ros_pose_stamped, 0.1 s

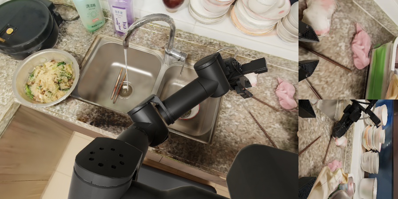R 286 -257 151, 93 20 -31, 21 -98 0, 108. L 532 -132 39, 18 -70 -69, -97 -25 0, 39. Camera 61 159 800, 35 13 -93, 33 -94 0
right_pose: {position: {x: 0.2858, y: -0.2573, z: 0.1512}, orientation: {x: -0.804, y: -0.086, z: -0.585, w: 0.062}}
right_gripper: {position: 0.1080}
left_pose: {position: {x: 0.5315, y: -0.1325, z: 0.0390}, orientation: {x: 0.727, y: -0.562, z: 0.310, w: 0.243}}
left_gripper: {position: 0.0386}

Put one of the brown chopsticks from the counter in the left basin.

right_pose: {position: {x: 0.2857, y: -0.2573, z: 0.1510}, orientation: {x: -0.804, y: -0.086, z: -0.585, w: 0.062}}
left_pose: {position: {x: 0.5353, y: -0.1426, z: 0.0336}, orientation: {x: 0.726, y: -0.566, z: 0.308, w: 0.240}}
left_gripper: {position: 0.0383}
